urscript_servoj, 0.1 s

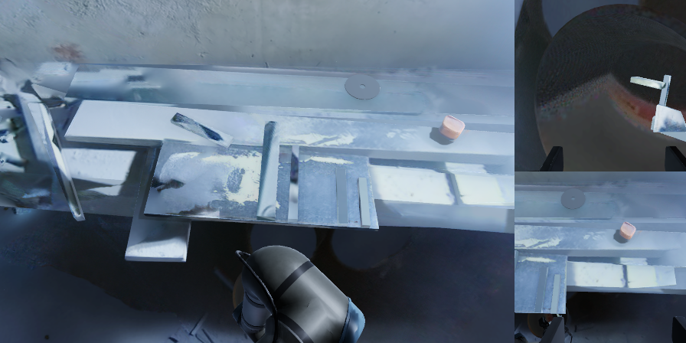R joints -73 -55 -111 -78 82 16, 379 -360 421, 47 -1 -88, -1 -100 1, 88. L joints -135 -191 -86 9 126 5, 352 -19 -513, 43 37 -82, -62 -53 -57, 86. Camera 73 -2 762, 53 4 -85, 5 -100 -2
servoj([-1.2708, -0.9642, -1.9351, -1.3670, 1.4363, 0.2738]) # right
rq_move(0) # right
servoj([-2.3545, -3.3345, -1.5096, 0.1631, 2.1954, 0.0854]) # left
rq_move(6) # left

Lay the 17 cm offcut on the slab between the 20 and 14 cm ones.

servoj([-2.3811, -3.2102, -1.5638, 0.0969, 2.1772, 0.0850]) # left
rq_move(5) # left
